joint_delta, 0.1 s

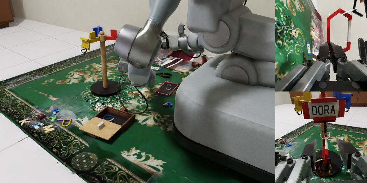R joints -50 44 -55 103 26 25 47, 378 -40 260, 89 42 -17, 43 -90 0, 37. L joints 57 -50 35 -85 -105 -11 27, 384 -19 203, 64 -75 -15, -10 -28 95, 4. Camera -365 993 696, 51 -71 -48, -81 -58 -1

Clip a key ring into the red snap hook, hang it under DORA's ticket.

R500500500500500500500501 L478499514527572466505496
